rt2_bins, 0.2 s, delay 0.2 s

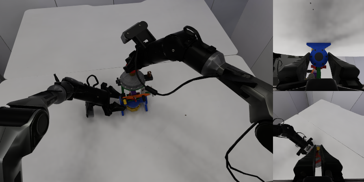R 467 15 255, 54 49 -68, 67 -74 1, 9. L 447 62 43, 9 -77 -63, 99 12 0, 52. Camera 14 44 688, 60 -6 -80, -10 -99 0

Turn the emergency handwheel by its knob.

0 126 130 128 128 128 128 255 128 128 128 128 128 128 227
